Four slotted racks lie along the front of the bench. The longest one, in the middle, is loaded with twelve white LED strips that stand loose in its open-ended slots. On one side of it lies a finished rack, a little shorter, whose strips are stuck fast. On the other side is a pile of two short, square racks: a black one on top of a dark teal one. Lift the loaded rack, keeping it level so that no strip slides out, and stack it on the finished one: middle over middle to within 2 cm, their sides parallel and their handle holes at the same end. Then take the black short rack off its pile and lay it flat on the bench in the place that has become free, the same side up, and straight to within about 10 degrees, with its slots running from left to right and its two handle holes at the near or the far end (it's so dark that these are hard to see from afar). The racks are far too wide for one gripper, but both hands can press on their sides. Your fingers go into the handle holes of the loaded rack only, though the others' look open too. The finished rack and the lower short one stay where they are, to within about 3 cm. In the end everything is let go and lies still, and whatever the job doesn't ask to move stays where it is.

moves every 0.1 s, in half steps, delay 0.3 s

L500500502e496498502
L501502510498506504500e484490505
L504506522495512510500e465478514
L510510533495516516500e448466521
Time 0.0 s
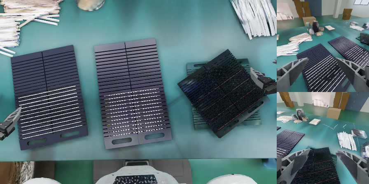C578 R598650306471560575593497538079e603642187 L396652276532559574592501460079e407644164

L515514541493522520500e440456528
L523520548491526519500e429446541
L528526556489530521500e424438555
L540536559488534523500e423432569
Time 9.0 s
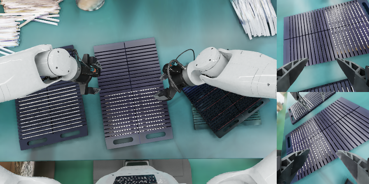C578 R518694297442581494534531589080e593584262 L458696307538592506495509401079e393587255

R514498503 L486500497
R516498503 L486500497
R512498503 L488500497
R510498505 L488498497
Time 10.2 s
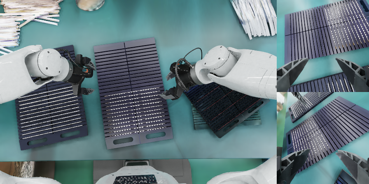C578 R524693298442581494534531589080e596583259 L452695306538592506495509401079e390586251

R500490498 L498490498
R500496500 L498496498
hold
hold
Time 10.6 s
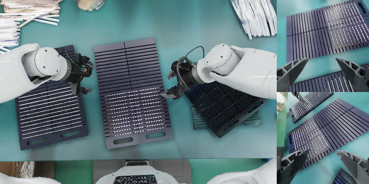C578 R524690298442581495534530589080e597582258 L452692307538592507495509401079e389585250

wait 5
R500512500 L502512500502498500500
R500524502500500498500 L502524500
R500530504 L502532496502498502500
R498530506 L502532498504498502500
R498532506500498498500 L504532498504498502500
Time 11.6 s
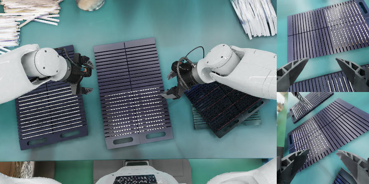C578 R525692298442581494534531589080e596583259 L452694306538592508496510401079e389586250

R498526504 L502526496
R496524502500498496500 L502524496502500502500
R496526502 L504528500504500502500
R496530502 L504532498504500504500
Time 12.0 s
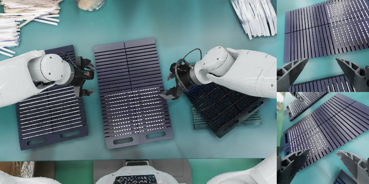C578 R524698298443582494534531589080e594586262 L452700306537592510498512401079e390588252

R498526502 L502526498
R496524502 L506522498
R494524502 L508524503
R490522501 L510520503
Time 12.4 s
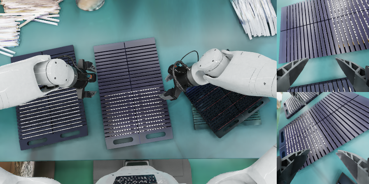C578 R524703298444583494534530589080e592588265 L452705306535593513498514401079e391590254

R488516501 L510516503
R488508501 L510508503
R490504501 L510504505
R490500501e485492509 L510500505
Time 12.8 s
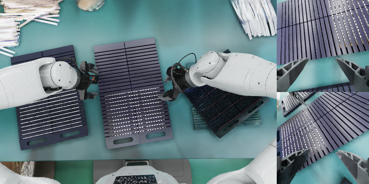C578 R523707298444583494534530589080e591590266 L453709306534593513498514401079e392592256

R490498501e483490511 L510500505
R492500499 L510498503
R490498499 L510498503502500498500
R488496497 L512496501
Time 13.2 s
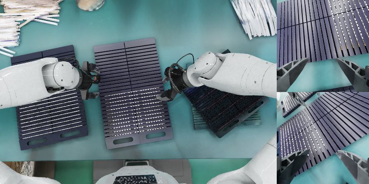C578 R522707298444583494535530589080e590590268 L455709306534593512498514401079e393592257

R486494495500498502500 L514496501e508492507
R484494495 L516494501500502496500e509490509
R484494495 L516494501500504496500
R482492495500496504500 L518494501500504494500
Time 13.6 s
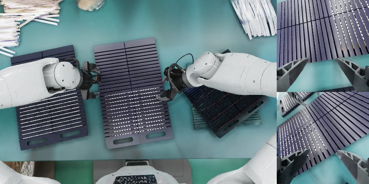C578 R521708298445583494535530589080e589590268 L455709306534593513499514401079e393592258

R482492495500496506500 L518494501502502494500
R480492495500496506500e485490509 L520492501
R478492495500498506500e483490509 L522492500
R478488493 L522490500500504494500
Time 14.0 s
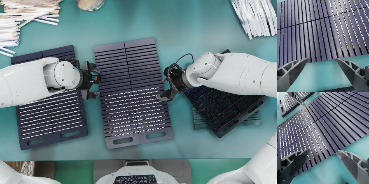C578 R521708298445583494535530589080e588589268 L455709306534593513498514401079e394591258

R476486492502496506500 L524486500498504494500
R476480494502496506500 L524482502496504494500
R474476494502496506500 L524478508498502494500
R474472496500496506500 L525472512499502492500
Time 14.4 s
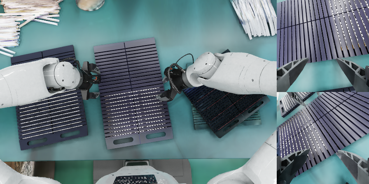C578 R521707298445583494535530589081e587588269 L455709306534593511498513401079e394591258

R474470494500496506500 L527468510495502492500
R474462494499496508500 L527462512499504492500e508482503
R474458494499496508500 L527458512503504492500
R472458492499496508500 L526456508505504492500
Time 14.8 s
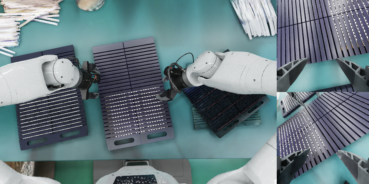C578 R521705298445583494535529589081e587586268 L455707305535594507499507400079e394590258

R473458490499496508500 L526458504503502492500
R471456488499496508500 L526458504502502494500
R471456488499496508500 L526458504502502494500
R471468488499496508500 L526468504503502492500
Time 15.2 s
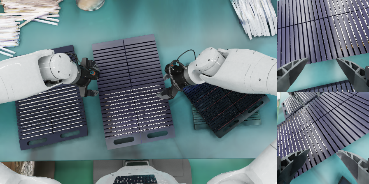C578 R522699299445583495535528589081e588583266 L455702306535593507498508400079e394587257

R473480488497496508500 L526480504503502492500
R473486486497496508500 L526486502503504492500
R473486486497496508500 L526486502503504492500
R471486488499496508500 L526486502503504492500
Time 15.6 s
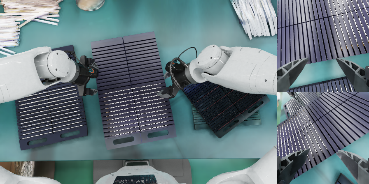C578 R521696299445584495535528589081e589581264 L455698307535593507499508400079e394585255

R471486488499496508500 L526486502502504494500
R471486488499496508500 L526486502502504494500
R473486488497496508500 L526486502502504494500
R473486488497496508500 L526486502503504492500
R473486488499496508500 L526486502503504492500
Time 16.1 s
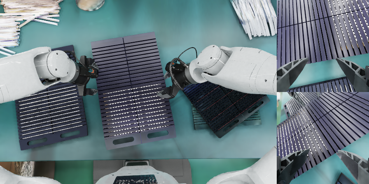C578 R521696299445584495535528589081e589581264 L455698307535593507499508400079e393585255

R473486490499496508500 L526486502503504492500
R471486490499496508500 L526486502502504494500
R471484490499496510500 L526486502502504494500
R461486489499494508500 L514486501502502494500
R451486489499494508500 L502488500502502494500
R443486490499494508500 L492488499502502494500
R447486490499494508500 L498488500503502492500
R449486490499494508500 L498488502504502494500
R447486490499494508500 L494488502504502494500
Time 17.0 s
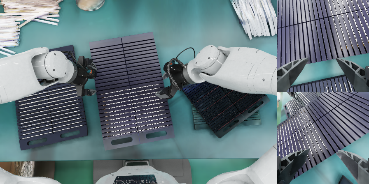C578 R518696299445583495535529589081e588581265 L452698306535593507499508400079e392585253

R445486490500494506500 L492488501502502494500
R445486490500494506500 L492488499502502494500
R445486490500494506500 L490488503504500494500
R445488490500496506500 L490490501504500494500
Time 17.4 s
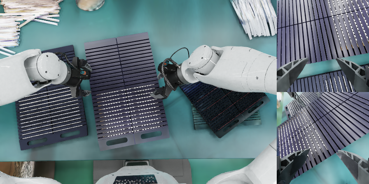C578 R513696299445583494534529589081e585581268 L447698305535593508499508400079e389586250

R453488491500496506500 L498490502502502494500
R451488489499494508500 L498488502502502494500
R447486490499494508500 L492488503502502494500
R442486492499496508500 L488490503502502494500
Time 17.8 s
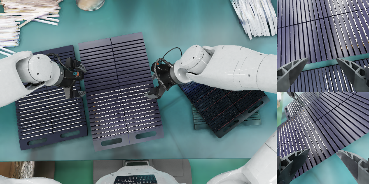C578 R508696299445583494534529589081e582582270 L442698304535593509500509400079e387586247

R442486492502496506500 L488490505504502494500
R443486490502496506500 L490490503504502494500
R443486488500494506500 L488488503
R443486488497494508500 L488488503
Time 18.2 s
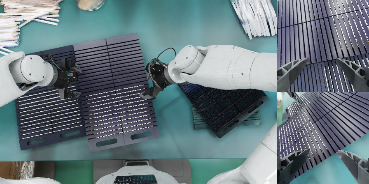C578 R503696299445583494534529590081e579582272 L436699304535593509500509400079e385587244

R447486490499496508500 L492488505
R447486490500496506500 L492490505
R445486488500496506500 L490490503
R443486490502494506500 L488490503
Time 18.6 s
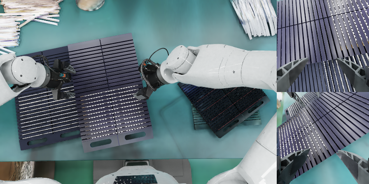C578 R497696298445583494534529590081e576583274 L431698304535593509501510400079e383587241

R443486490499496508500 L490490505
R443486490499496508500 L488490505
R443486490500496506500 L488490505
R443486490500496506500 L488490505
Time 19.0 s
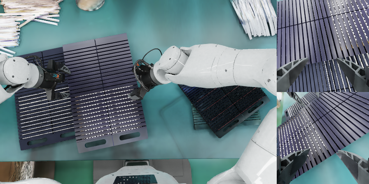C578 R491696298445583494533529590081e572584276 L425699303535593509500510400079e382588238

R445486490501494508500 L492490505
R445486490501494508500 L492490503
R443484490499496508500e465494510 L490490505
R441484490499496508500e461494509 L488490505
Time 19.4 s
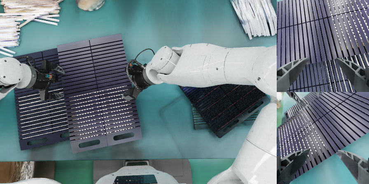C578 R485696298445583493533529590081e568584277 L419699303535593509500510400079e381589236

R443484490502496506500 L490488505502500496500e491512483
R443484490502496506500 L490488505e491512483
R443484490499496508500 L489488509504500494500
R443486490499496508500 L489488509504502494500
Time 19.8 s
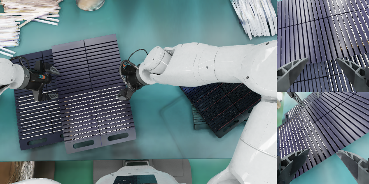C578 R479697297445583493533529590081e563584279 L413699302535593509501509400079e380590234

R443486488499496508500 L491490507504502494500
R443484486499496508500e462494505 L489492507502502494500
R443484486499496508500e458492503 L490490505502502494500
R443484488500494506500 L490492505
